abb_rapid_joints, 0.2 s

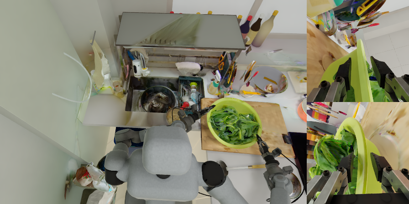R joints -152 50 92 104 130 -25 -28, 277 -599 120, 95 7 -31, -26 -39 -88, 33. L joints 22 -84 44 -94 -113 -18 -15, 474 -338 138, 55 -84 -4, -17 -16 97, 33. Camera -136 27 1216, 50 4 -86, 6 -100 -1
T_ROB_R: MoveAbsJ [-151.7,50.5,92.4,103.7,130.1,-24.6,-28.4], vmax, fine, tool0;
T_ROB_R: g_MoveTo 32.7;
T_ROB_L: MoveAbsJ [21.9,-83.7,44.2,-93.9,-112.6,-17.5,-14.6], vmax, fine, tool0;
T_ROB_L: g_MoveTo 33.4;

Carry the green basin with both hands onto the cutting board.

T_ROB_R: MoveAbsJ [-152.3,51.4,93.0,103.8,129.6,-25.6,-29.1], vmax, fine, tool0;
T_ROB_R: g_MoveTo 34.0;
T_ROB_L: MoveAbsJ [22.2,-82.5,44.3,-95.5,-112.5,-17.9,-15.0], vmax, fine, tool0;
T_ROB_L: g_MoveTo 34.0;
